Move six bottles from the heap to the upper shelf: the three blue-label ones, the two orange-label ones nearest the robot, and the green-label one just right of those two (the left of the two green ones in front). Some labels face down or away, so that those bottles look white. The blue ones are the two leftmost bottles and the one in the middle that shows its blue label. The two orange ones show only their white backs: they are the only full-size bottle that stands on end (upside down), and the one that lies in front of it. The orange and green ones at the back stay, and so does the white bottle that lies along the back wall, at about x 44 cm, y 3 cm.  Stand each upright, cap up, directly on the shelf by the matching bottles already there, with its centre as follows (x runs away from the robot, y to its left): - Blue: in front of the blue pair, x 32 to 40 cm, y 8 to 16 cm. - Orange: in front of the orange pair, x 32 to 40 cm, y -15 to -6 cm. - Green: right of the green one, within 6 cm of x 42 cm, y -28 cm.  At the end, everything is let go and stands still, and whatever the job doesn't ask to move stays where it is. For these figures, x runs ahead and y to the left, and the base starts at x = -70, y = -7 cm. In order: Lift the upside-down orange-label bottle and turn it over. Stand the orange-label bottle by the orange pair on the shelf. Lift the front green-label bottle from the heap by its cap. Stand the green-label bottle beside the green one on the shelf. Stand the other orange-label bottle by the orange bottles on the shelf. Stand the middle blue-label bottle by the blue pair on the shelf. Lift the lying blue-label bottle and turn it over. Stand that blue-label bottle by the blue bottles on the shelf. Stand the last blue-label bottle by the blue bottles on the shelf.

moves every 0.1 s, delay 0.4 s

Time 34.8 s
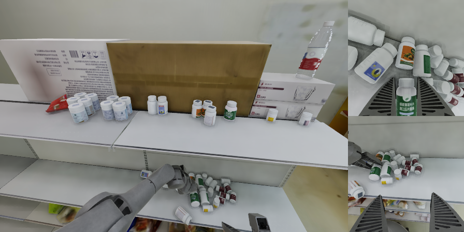C531 R570684326498574567600502500119e555594191 L529709379534587535593462505054e451590295 E500530

L500500500500500500460
L500500500500500500464
L500500500500500500465
L500500500500500500465
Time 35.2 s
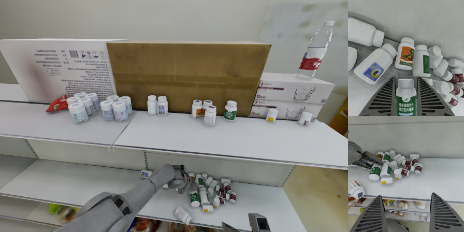C531 R570684326498574567600502500119e555594191 L529709380534587536593462504045e451590295 E500530

L500490498
L500479495499500500490
L495469492501501499490
L492463491505502498490
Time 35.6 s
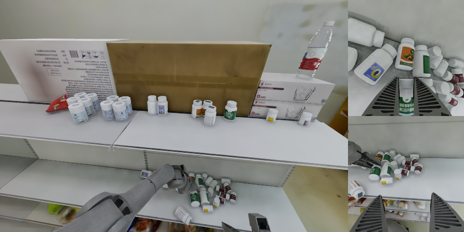C531 R570684326498574567600502500119e555594191 L529709380534587536593462504036e451591294 E500530

L480465493514511499490
L471469495522520500490
L461482495523525504490
L457491496522527508490
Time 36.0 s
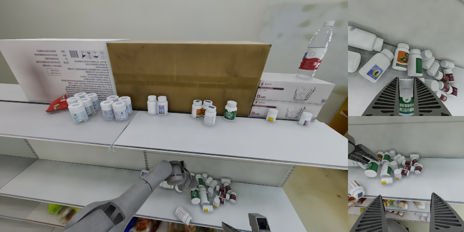C531 R570684326498574567600502500119e555594191 L528698379535586538592461503036e444594289 E500530

L455496497519529510490
L455498498518530512490
L454501497517530513490e467471505
L457503494515530514490e474474505
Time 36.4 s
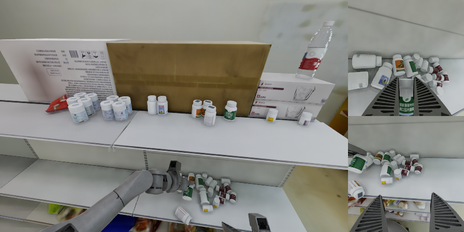C531 R570684326498574567600502500119e555594191 L520687377548573549587467464036e423595279 E500530

L460508489513530515490
L461508490512530516490
L461507492510530517490
L463507493509530517490
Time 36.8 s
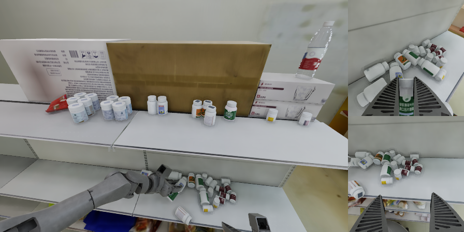C531 R570684326498574567600502500119e555594191 L504688372557571542564494423036e407584281 E500530

L467508495508529517490
L469510495507528517490
L476510499504524516490
L483511501501520514490
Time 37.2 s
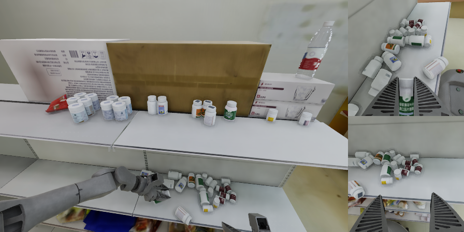C531 R570684326498574567600502500119e555594191 L490694364555579526521518404036e402575285 E500530

L495513505501511507490
L501517506501504502490
L503516503
L504512504501499499490
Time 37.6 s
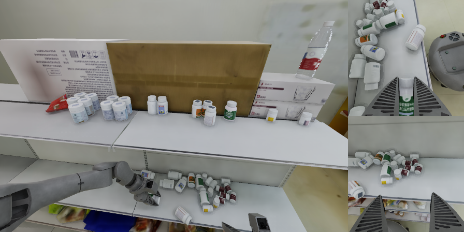C531 R570684326498574567600502500119e555594190 L477701359541590512477523405036e404571292 E500530

L503506503
L503503501
L503500502
L502499502
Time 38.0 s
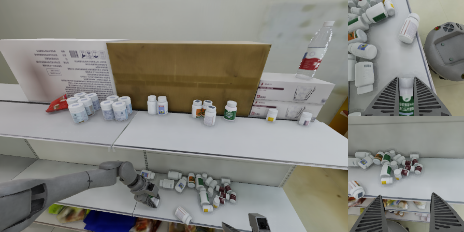C531 R570684326498574567600502500119e555594190 L476707360538592510470522407036e409572296 E500530

L502499501
L502499501
hold
hold
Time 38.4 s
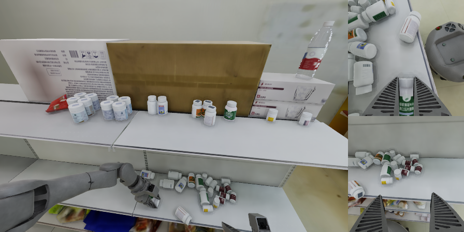C531 R570684326498574567600502500119e555594190 L476708360538592510471522407036e411573296 E500530

hold
L500500501500500500534
L499500501500500500534
L500500500500500500529
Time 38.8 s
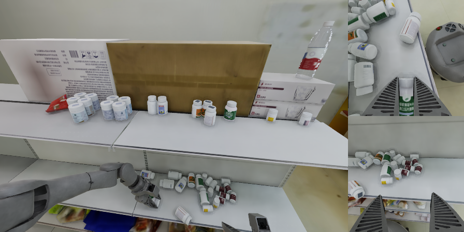C531 R570684326498574567600502500119e555594190 L477708360538592510471523407036e411573296 E500530

L501500500500500500506
hold
hold
hold
L500500500501499503500
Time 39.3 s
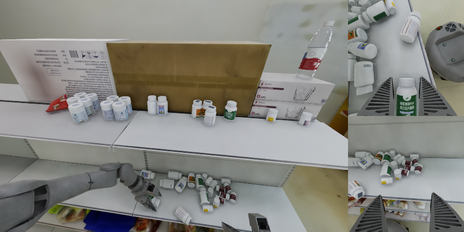C531 R570684326498574567600502500119e555594190 L477708361538592510471523407067e411573296 E500530

L499500501502499506500
L498501501504498511500
L497501501505496515500
L500499500505496517500
L503497499505496517500
L505498501505496516500
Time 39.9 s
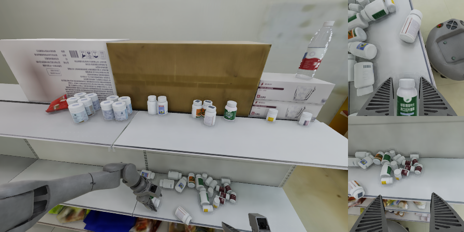C531 R570684326498574567600502500119e555594190 L477709361532594513471523407068e411573296 E500530

L506500502505496515500
L506500502504496512492
L505500502503497509492
L502499502502499504500
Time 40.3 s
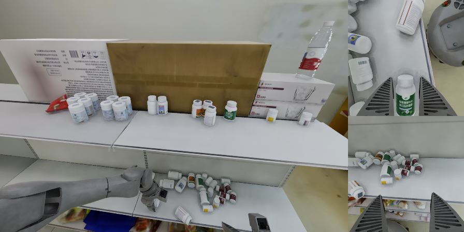C531 R570684326498574567600502500119e555594190 L475709361507597521470522407068e417576298 E500530

L502499501
hold
L498499501
L499499501
